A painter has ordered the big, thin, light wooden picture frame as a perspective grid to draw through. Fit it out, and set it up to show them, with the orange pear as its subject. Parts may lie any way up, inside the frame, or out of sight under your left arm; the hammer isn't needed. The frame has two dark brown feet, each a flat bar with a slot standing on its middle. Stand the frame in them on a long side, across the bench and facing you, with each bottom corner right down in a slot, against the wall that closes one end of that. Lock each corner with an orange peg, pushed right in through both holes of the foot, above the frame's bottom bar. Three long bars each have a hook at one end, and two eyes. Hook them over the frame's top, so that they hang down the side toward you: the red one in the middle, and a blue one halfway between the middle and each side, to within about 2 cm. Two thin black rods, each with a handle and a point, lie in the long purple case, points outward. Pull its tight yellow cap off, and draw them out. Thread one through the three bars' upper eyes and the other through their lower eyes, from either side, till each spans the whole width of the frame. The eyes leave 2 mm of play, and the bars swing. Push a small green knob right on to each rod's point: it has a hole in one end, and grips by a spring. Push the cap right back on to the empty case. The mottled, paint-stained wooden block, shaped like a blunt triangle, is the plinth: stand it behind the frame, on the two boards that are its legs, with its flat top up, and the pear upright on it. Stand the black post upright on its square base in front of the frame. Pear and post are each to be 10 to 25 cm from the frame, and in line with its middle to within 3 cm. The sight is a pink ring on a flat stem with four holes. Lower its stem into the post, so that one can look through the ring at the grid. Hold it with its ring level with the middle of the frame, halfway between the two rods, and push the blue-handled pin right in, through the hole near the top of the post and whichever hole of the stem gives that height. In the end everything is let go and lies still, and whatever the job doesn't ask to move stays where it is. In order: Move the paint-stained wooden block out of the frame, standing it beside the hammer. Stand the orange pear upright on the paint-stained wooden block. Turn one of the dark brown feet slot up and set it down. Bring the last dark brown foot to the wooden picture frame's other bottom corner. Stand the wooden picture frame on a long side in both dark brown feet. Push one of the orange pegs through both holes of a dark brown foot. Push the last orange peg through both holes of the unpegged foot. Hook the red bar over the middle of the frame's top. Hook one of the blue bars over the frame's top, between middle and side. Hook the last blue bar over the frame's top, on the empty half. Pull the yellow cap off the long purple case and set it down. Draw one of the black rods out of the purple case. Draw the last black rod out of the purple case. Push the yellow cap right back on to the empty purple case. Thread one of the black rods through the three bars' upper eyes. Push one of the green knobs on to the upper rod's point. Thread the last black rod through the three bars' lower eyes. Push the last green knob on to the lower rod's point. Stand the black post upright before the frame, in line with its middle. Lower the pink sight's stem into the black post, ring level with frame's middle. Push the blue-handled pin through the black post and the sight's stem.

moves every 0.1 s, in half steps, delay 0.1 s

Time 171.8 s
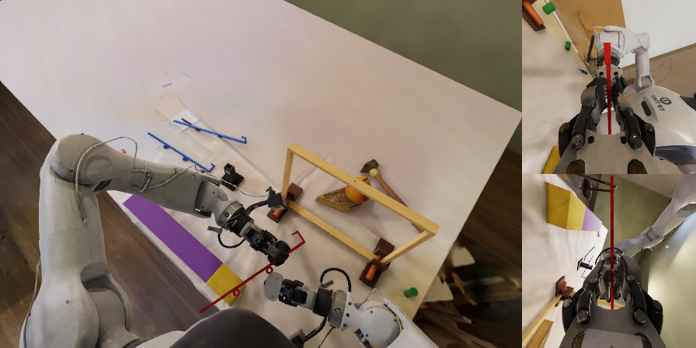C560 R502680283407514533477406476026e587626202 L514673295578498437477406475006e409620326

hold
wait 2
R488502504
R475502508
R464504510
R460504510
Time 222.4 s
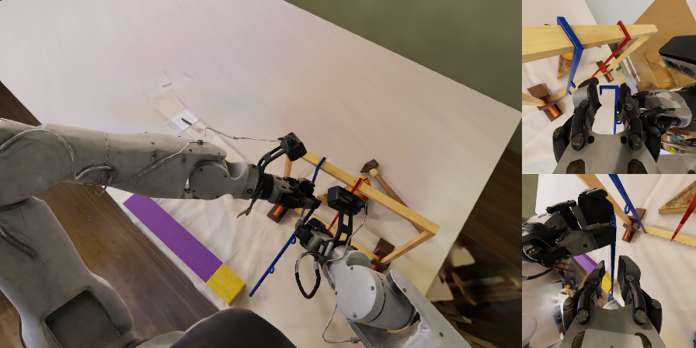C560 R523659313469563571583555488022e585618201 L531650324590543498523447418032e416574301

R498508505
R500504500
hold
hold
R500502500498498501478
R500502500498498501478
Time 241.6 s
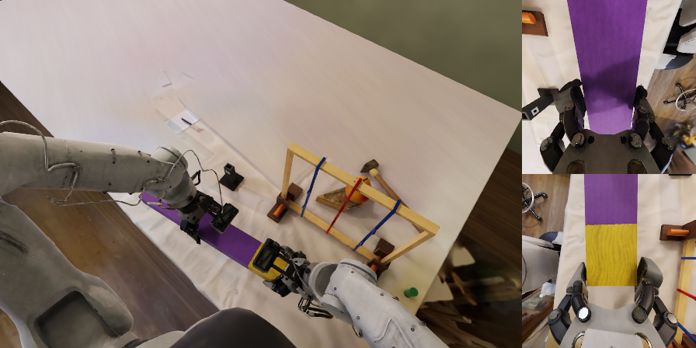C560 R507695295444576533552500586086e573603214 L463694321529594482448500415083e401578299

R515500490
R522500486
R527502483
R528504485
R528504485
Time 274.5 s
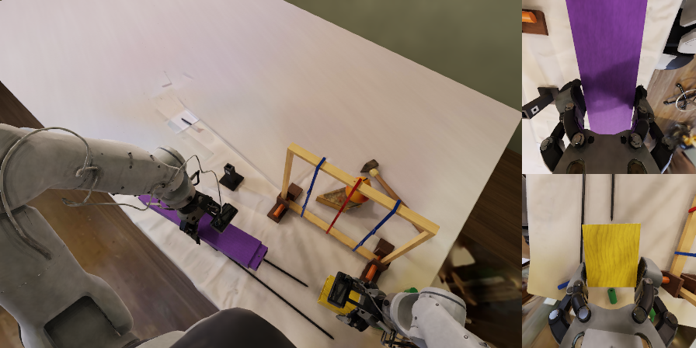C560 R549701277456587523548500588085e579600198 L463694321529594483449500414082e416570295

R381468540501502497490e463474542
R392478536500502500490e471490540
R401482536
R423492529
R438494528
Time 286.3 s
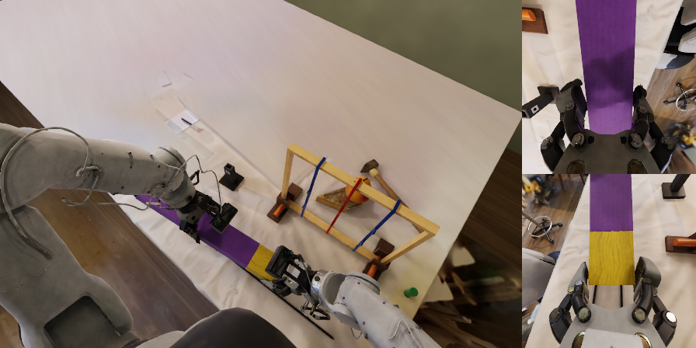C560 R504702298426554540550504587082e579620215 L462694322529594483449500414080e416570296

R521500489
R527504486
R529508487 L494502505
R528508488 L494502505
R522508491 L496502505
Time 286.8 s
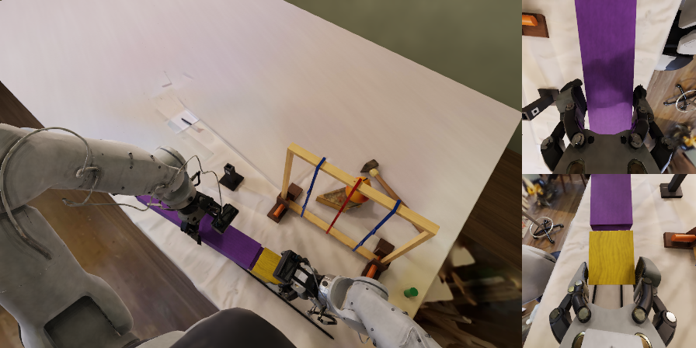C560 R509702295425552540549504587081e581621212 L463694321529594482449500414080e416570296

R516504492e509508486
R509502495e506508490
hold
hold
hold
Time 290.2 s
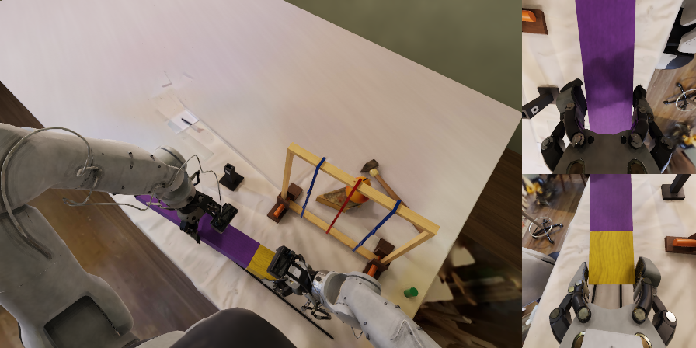C560 R505702298425553540549504587081e580622215 L463694322529594483449500414080e416570296

R496496502501500502521
R496496502501500502518
R503504496 L497500504
R503504496 L497500504
R504504498 L496500502
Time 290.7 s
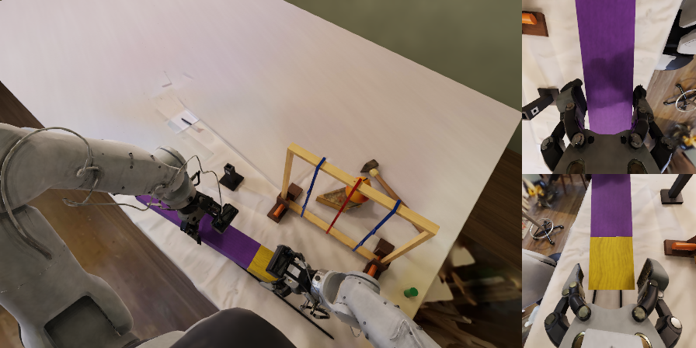C560 R503701298424551540549504587100e580622214 L463694321530594482449500414080e416570296

R504504500
R515492494
R526480489
R547456478 L488484499499498498490
R562442468 L479468499501494497490
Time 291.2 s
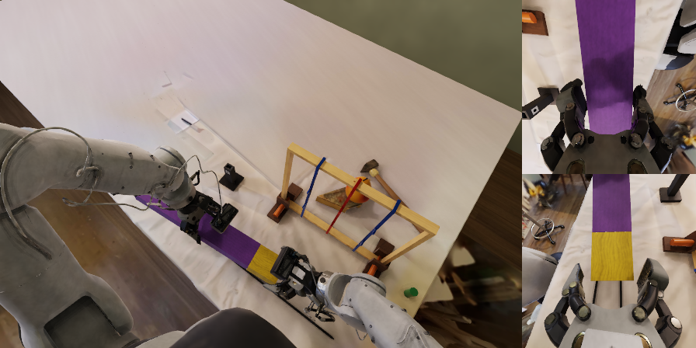C560 R507698296424551539549505587100e581620211 L462694321529594482449500414080e416570294

R586434462493504495500 L466440500501488497490
R599434453486506494500 L453418497501486497490
R612442451477512490500e510458416 L446416535503476494490
R617458448468516487500e500460428 L446424569504466491490
R616460451470526486500 L452448602504460491490
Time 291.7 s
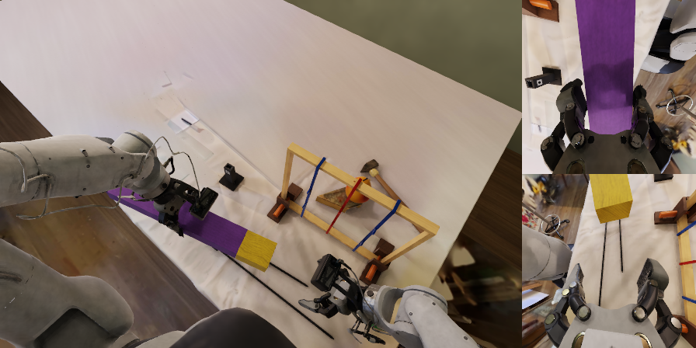C560 R530685283428561534554516583100e585609192 L452678324535593487462501408080e408565281

R620462453472538481500 L463468614504458491490
R619462447478548480500 L468490620503460492490
R618462445484554479500e491486383 L472500623503462492490
R611462444494562480500e494518363 L477510625501462493490
R600460450505566484500 L481518627501462493490
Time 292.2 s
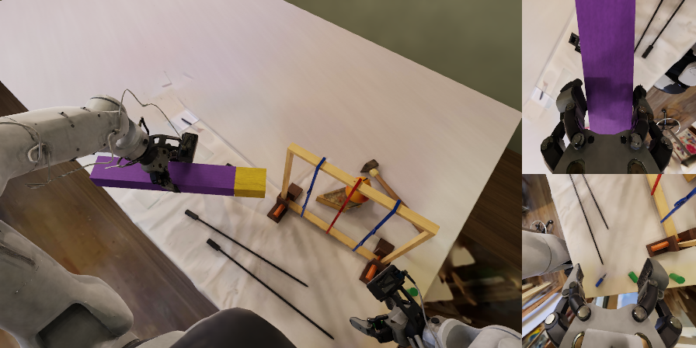C560 R564677269460580545588519544100e581602167 L444672357545589505500506400080e410570290

R590462453512564485500 L488532624502466495490
R588466456518562484500 L494542623500470496490
R573468462521556484500e485604393 L507554609500476496490
R562470468522550486500e489634413 L514564596501482497490
R541474479519534490500 L520572577499488498490e505570565
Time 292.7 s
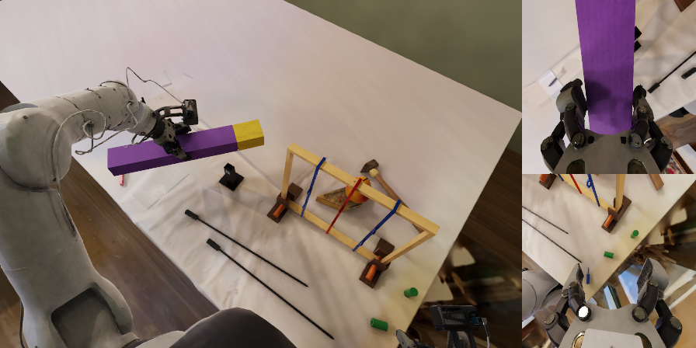C560 R585671258501576565600503495100e577616141 L444680384547586517525506403080e416580308

R526480489515522494500 L522574568500490500490e498574557
R510486497510512497500 L522570556501492497490
R499492503 L522568547501494497490
R496496502 L512568532
L507566519
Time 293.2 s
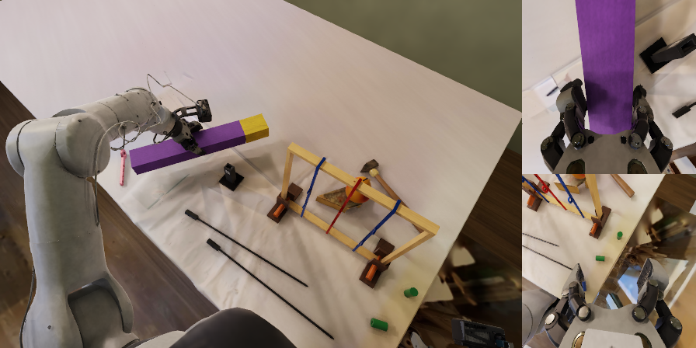C560 R590669256513570570598500481100e576635134 L448698399547586521532506406080e419597321

Re500492500 L503558510e487544518
Re500490500 L502550504e482536514
R503494501 L504538503
L504532500
L503524501
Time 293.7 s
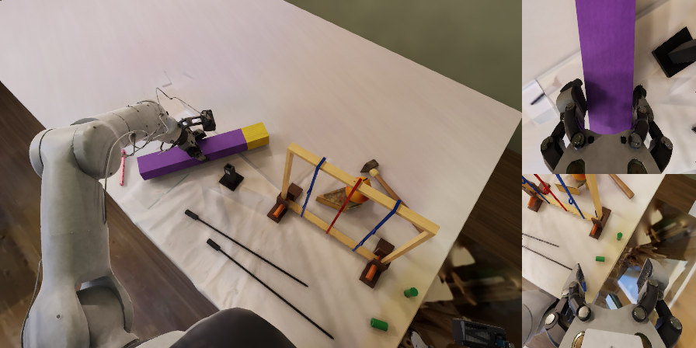C560 R590668256514570570598500481100e576635134 L449711400547586521532506406080e418606325

L501518502
L501508502
hold
hold
hold
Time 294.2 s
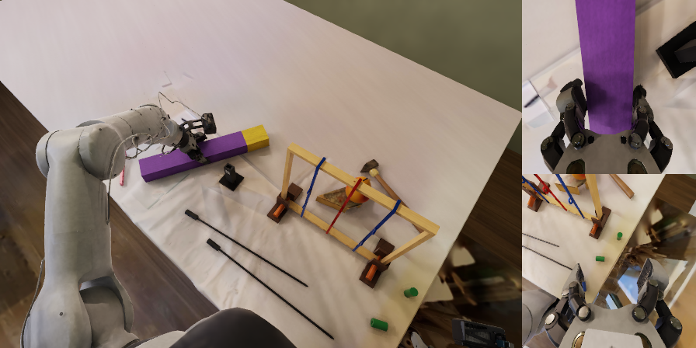C560 R590668256514570570598500481100e576634134 L449713400546586521532506406080e418608326

hold
Re500486500 L503500501500498500517
Re500486500 L503500501500498500517
L502500499500500500515
hold
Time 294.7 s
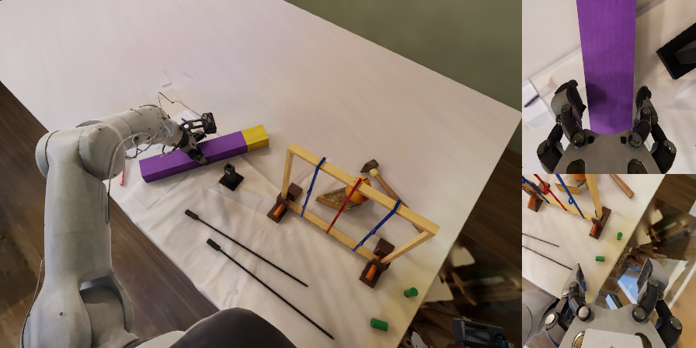C560 R590668256514570570598500481100e576633134 L449713400547586522533506406094e418608326

hold
hold
hold
L493482499
L487464496
L476434485
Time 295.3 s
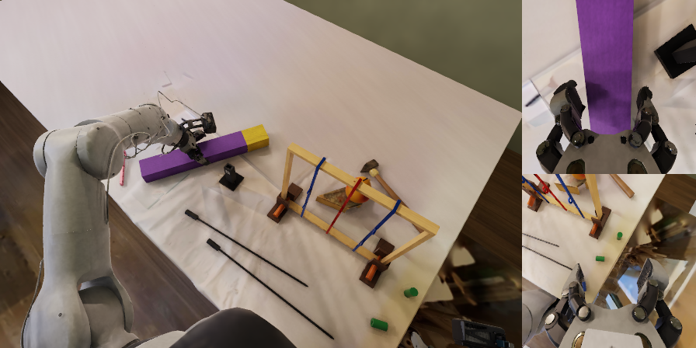C560 R590668256514570570598500481100e576633134 L448710400547586521533506406096e416604323

L470412473500504500500
L484420431499520503500e443426446
L500440392499534507500e443426438
L522464369498542505500
L527476366498544505500
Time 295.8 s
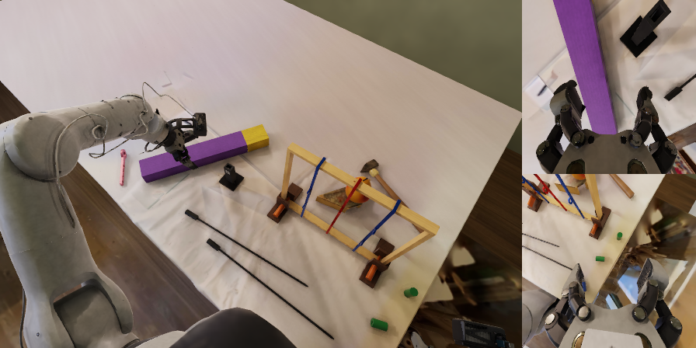C560 R590668256514570570598500481100e576632134 L446695380545589511511506401096e408589313

L530490363497546508500
L530496363497546508500
L532500363497546508500
L531504364497548508500
L532508366497546508500
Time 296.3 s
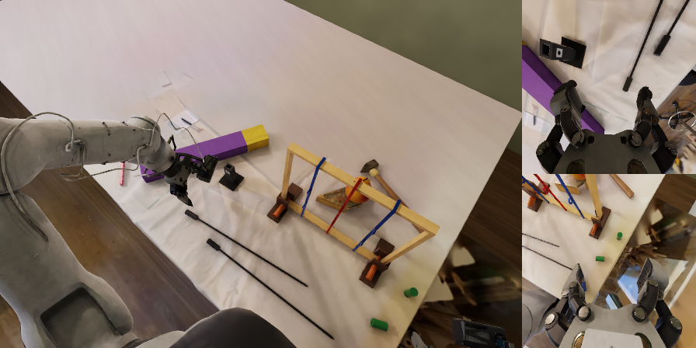C560 R590668256514570570598500481100e576632134 L453695345537592491468504405096e405579303

L532510371499544507500
L528518389499538507500e502492490
L526526403498530505500e502502504
L522538439497518504500
L515550463496510502500
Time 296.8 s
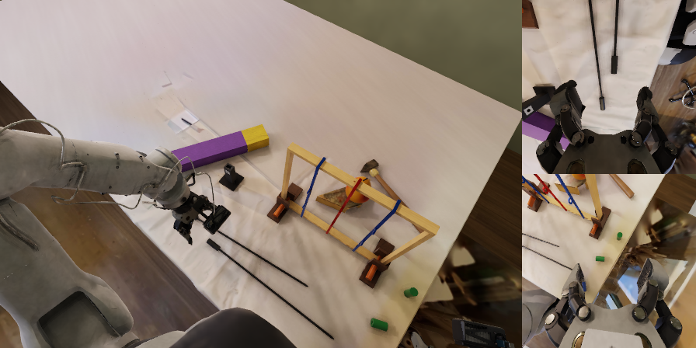C560 R590668256514570570598500481100e576632134 L459700321528594481442501418096e406577301

L509544482
L505534488
L502518495
L499506498
hold
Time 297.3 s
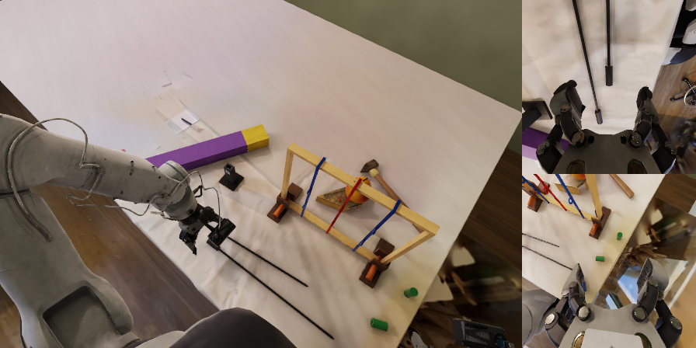C560 R590668256514570570598500481100e576632134 L461707318527594480441500419096e408581306

hold
Re500490500 L500502500500500500460
Re500490500 L500502500500500500460
L500500500500498500460
L500500500500500500468
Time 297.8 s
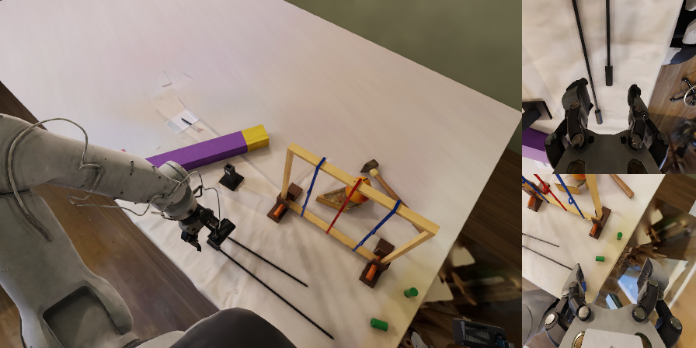C560 R590668256514570570598500481100e576631134 L461707318527594480441500419053e408581306

L500500500500500500479
L500500500500500500491
hold
hold
hold
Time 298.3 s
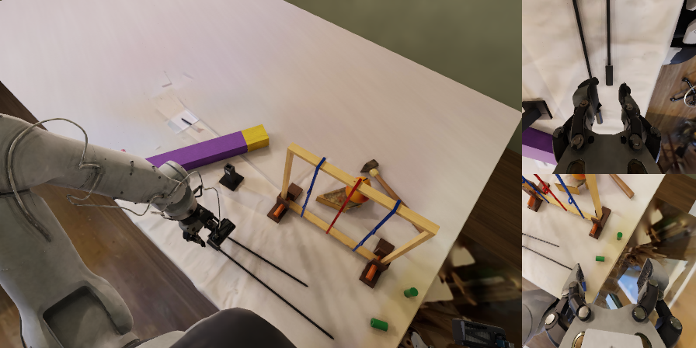C560 R590668256514570570598500481100e576631134 L461707318527594480441500419033e408582307

hold
L504514498
L504526495
L505536493
L506538495
L506534495
L504530495
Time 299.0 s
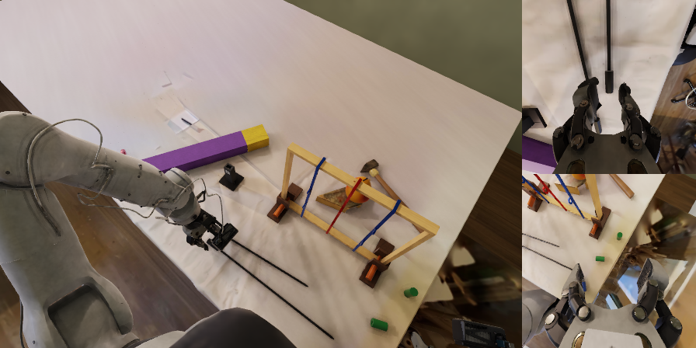C560 R590668256514570570598500481100e576631134 L462714317527594480441500419033e409585311

L503522496
L503516496
L502508499
hold
hold
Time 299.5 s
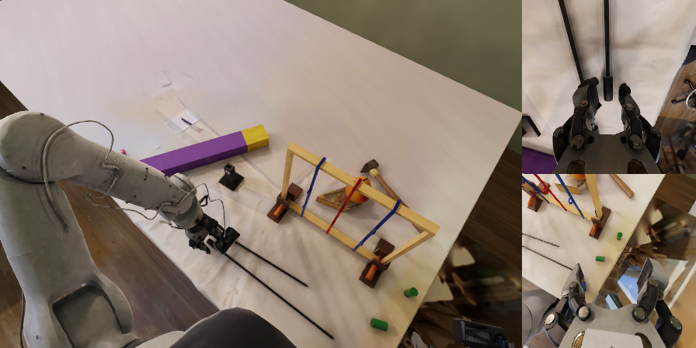C560 R590668256514570570598500481100e576631134 L463718316527594480441500419033e411588314

hold
L501500502503500501467
L501500502501500502467
L502500499500500500480
L500500500500500500485
